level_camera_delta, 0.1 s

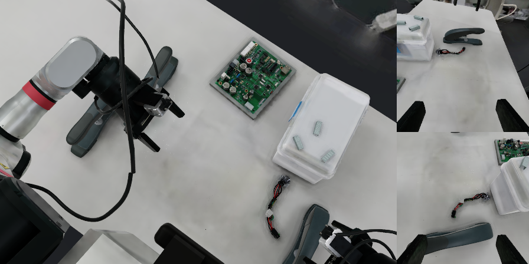R 266 893 0, -47 76 45, 66 -4 75, 86. L -73 875 248, 68 53 -51, -53 -13 -84, 86. Camera 1090, 0 96 27, 100 0 0

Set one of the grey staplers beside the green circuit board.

L498503505502506503500
